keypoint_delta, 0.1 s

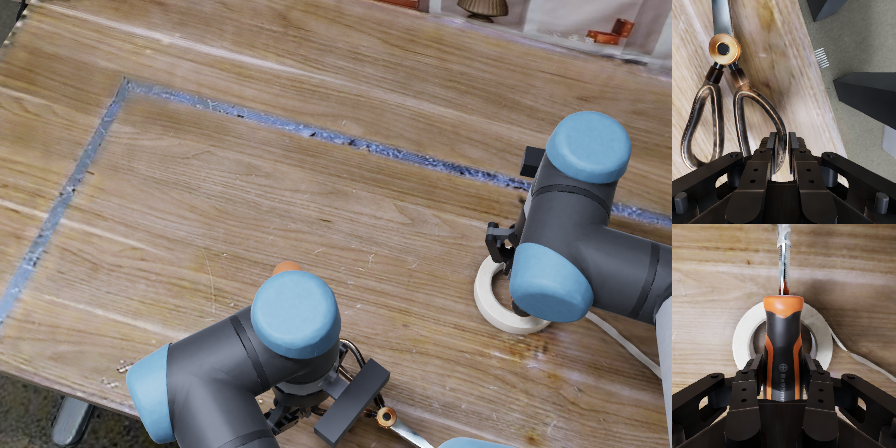R 242 966 429, 0 100 -1, 97 0 -24, 33. L -34 972 266, 0 100 0, -63 0 -78, 11. Camera 1043, 0 89 46, 100 0 0

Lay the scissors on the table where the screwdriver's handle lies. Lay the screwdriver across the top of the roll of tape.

R500503500532500492468500508 L500505500507500509494500493
